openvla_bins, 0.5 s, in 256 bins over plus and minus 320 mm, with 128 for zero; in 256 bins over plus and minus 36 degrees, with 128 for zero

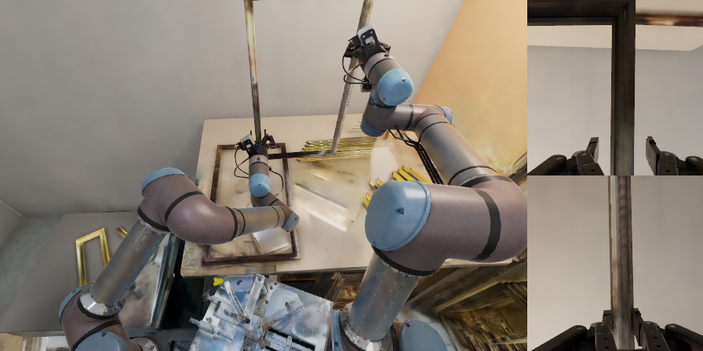R 316 -441 804, -3 -76 65, -100 4 -1, 27. L -25 -186 1068, -3 -75 66, -100 5 1, 56. Camera 940, -2 -66 -75

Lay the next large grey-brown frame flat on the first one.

128 128 128 128 128 128 1 128 128 128 128 129 128 1
